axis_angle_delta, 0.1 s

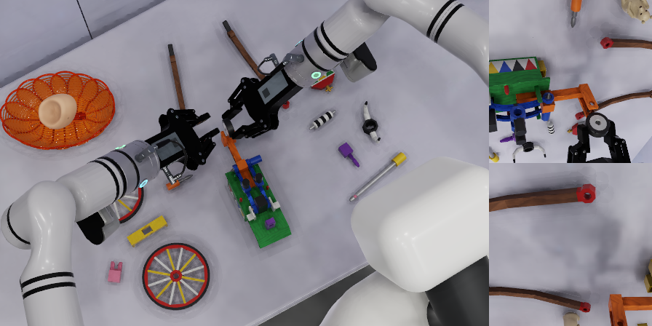R 402 -2 103, 9 70 -70, -99 14 1, 29. L 397 49 169, 20 -78 -59, 96 3 28, 19. Camera 14 224 1205, 28 -17 -94, -53 -85 0

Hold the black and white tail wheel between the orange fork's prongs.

right position: 0.0 0.1 -0.2; rotation: 0.90 0.41 0.13 0.2; gripper: 0.0
left position: 0.0 0.0 0.0; gripper: 1.9
